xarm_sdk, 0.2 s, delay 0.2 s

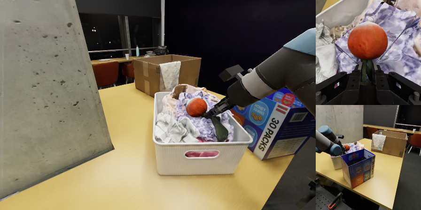R 683 25 178, 60 -1 -80, -2 -100 0, 17. Camera 520 431 425, 66 -59 -47, -68 -74 -2
arm.set_servo_cartesian([682.5, 25.5, 178.3, 179.9, -37.0, -1.0])
arm.set_gripper_position(174)

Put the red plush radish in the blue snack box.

arm.set_servo_cartesian([682.3, 25.2, 207.5, 179.9, -37.1, -1.0])
arm.set_gripper_position(0)
